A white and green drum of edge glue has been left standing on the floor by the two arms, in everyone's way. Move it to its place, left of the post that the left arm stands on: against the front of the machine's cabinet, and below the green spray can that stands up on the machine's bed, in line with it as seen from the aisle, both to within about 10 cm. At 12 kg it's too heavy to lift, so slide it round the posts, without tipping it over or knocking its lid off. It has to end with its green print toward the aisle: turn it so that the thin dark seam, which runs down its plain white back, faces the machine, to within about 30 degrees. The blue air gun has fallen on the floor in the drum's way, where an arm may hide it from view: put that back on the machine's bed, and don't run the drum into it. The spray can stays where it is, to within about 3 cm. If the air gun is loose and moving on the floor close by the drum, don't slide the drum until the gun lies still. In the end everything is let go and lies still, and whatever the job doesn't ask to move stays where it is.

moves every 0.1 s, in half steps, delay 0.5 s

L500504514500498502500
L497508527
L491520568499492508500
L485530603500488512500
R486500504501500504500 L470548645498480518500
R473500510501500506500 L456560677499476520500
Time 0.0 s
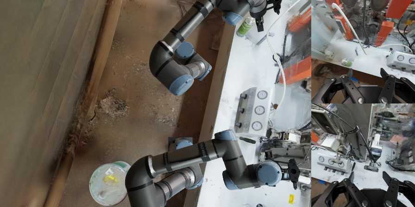C579 R634756221548587498498499400087 L641755405551586500499501400087

R432500523500500516500 L439578695497472525500
R396500536501500522500 L425592701497470525500
R357504565501496538500 L410612695495468527500
R330510592500494550500 L399626688493468525500
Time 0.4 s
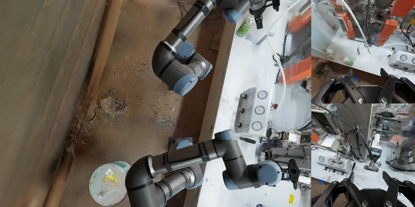C579 R634756221548588498498499400087 L640758411548587502502501400087

R325520626498486565500 L393644673493468525500
R328530651496480575500 L390656659493468525500
R341540672493472584500 L391674639493468523500
R350548685489466588500 L393686623493468521500
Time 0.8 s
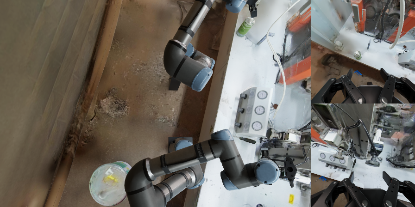C579 R627757224543590498498499400087 L634766434540592506513501401087

R353554688484460591500 L398702604492468519500
R349558689480456591500 L405712589492468519500
R337566676475450590500 L416722571492468517500
R327574661471444586500 L427730558492468517500
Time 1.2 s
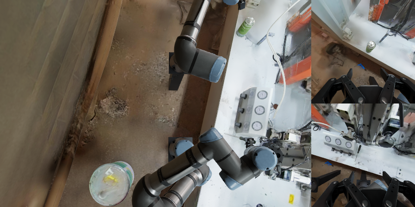C579 R607759238519598501504500400087 L622782455529595508526500403087

R320590640468434577500 L439736542492470515500
R316604623465424569500 L450740533492470513500
R320624602466410553500 L462744521493472511500
R326638589471398540500 L471746512493472511500
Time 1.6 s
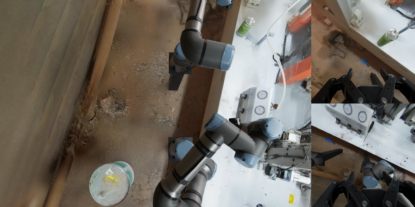C579 R589766261482598495520499402087 L610806469519598508539500408087

R345652577481388525500 L478746505493474509500
R362660570489382511500 L482746498495474509500
R372658567500380502500 L485748494495476507500
R377656566510378497500 L487748490495476507500
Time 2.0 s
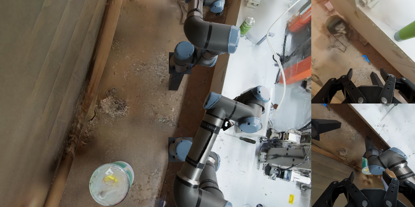C579 R569776280455586475546498411087 L603834476512599507550500413087

R367644566518378496500 L486748486495476507500
R355634565522378497500 L488748481495478507500
R334622556524378501500 L487748475495478507500
R315612548527378503500 L486748474495478505500
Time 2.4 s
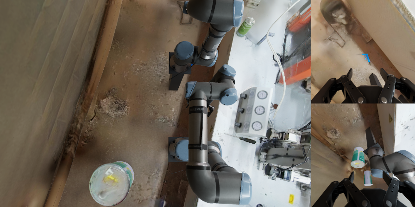C579 R549794290463577448581499441087 L600864478507600506560500420087

R296602530527380507500 L486748470495480505500
R282592514527382509500 L485748466497480504500
R273582489528386513500 L485746462497482504500
R268574469526390515500 L484746458497482504500
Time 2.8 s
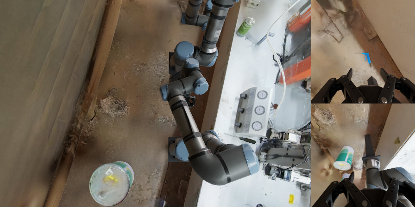C579 R534811299493580441599500488087 L598894477504600504567500426087

R269568443523394519500 L486746451496482502500
R272562423521398520500 L485744445496484502500
R279556399517402522500 L482744440498484502500
R287550380515406522500 L482742436498486502500
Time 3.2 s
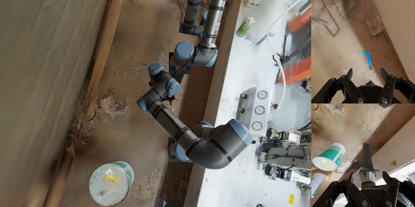C579 R510824304519587454593500538087 L597924474502600502573500432087

R300546360513410525500 L480722436500488500500
R311544345511412525500 L480704438500490500500
R324542327509416525500 L483660450500492500500
R337540315505418526500 L487624459500494500500
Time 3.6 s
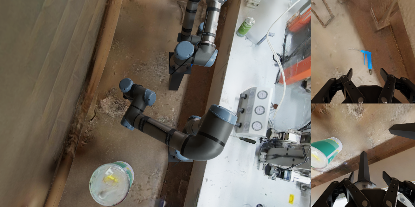C579 R483832299529592474567500575087 L595953469501600501578500438087

R353538301503420524500 L492580473
R368538291501420524500 L496548484
R385538281499422522500 L497524492
R400538273499424522500 L498512496
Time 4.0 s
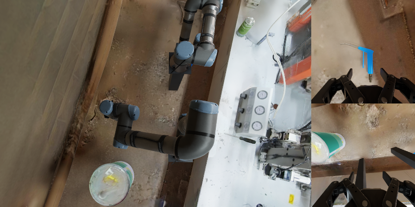C579 R458838283526596491534500594087 L593980462500600500581500442087

R417536267497426523500 L500506498
R433536261495426521500
R452534256493428521500
R466534254490428519500
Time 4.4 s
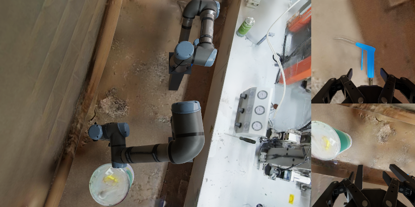C579 R439842260517598500500500600087 L592992458500600500582500443087

R484534252490430519500
R498534252488432518500
R511530271490438515500
R521528290490442513500
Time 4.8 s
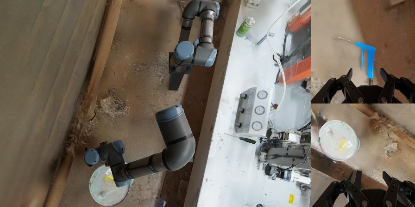C579 R427847232508600503469500595087 L592993458500600500582500443087

R523522332491454509500
R522516370493466507500
R515510415495478505500
R509506448496488502500
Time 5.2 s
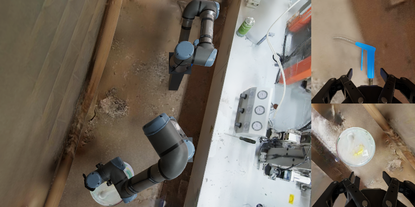C579 R424851203499600499442500582087 L592993458500600500583500444087

R504502471498494502500
R500500486
R499500492
R499500496
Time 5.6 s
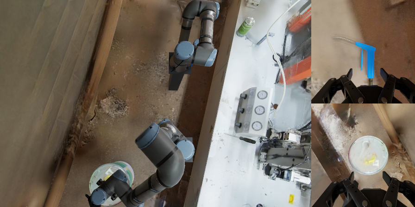C579 R427854181495600495427500568087 L592993458500600500583500444087

hold
hold
hold
hold
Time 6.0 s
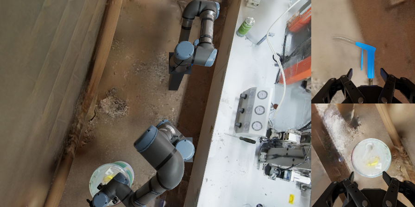C579 R428854177494600494424500566087 L592993458500600500583500444087

L499510496
L501522492
L502532488
L504540485
L506544483
L504536485
L503538490
L501538494
